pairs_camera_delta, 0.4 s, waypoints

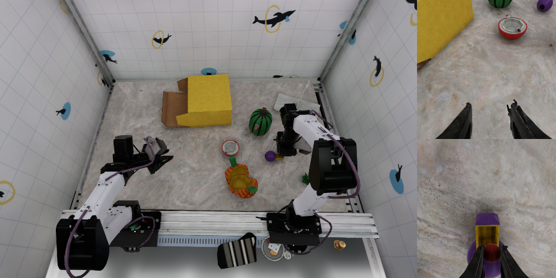R 310 60 976, 3 52 85, -7 85 -52, 14. L -161 62 911, 76 -15 63, 52 73 -45, 32. Camera 946, -3 -50 -87

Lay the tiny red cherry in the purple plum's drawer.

R: position x=+3 y=+5 z=+14 rotation rx=+0.6 ry=+0.2 rz=+0.4 grip=-1 | L: position x=+0 y=+0 z=+0 rotation rx=+0.0 ry=+0.1 rz=+0.0 grip=-1
